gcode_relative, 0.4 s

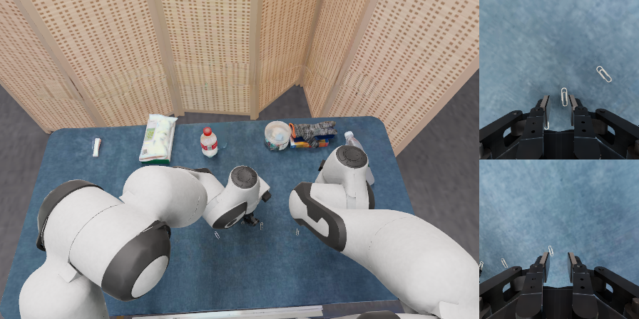R 368 -305 157, -1 1 -100, -43 -90 -1, 24. L 387 -76 35, 1 -1 -100, -74 -67 -1, 24. Camera 32 -46 1084, 49 -2 -87, -2 -100 1

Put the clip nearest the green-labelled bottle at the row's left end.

T1 G91 G1 X-15.3 Y18.6 Z-48.1 A0.0 B-0.2 C6.9 S23.9
T2 G91 G1 X-4.2 Y50.8 Z24.0 A-0.2 B0.0 C-5.0 S23.6
